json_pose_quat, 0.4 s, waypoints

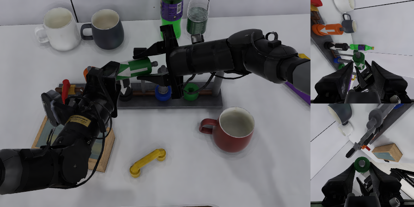R 372 31 195, 18 87 -45, -75 -18 -64, 36. L 331 86 213, 93 -26 -25, 24 -6 97, 49. Camera -23 -13 719, 50 3 -86, 2 -100 -2
{"right": {"position": [0.372, 0.031, 0.195], "rotation": [0.504, -0.753, 0.398, 0.146], "gripper": 0.036}, "left": {"position": [0.331, 0.086, 0.213], "rotation": [0.491, 0.627, 0.479, 0.368], "gripper": 0.049}}

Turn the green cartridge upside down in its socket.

{"right": {"position": [0.372, -0.002, 0.183], "rotation": [0.379, -0.873, 0.307, -0.012], "gripper": 0.022}, "left": {"position": [0.303, 0.095, 0.168], "rotation": [0.387, 0.765, 0.330, 0.395], "gripper": 0.050}}
